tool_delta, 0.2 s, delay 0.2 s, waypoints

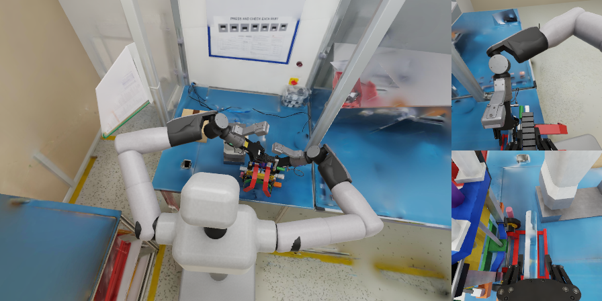R 219 1094 576, -70 70 13, 21 2 98, 38. L 173 891 511, 76 63 -15, -22 3 -97, 22. Camera 1173, 1 85 52, 100 -1 0

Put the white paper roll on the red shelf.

R504502489499500500501 L501500500500500500478
